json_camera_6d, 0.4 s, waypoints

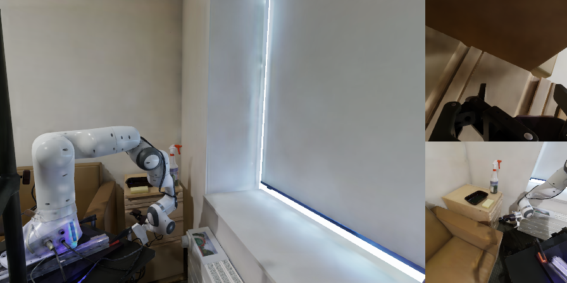R -499 488 1337, -80 7 59, -32 -89 -33, 89. Camera 531, 2 -99 -12
{"arm": {"position": [-0.499, 0.488, 1.337], "rotation": [-0.503, 0.456, -0.734, -0.321, -0.887, -0.332], "gripper": 0.089}}

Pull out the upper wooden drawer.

{"arm": {"position": [-0.520, 0.416, 1.316], "rotation": [-0.547, 0.420, -0.724, -0.115, -0.894, -0.433], "gripper": 0.089}}
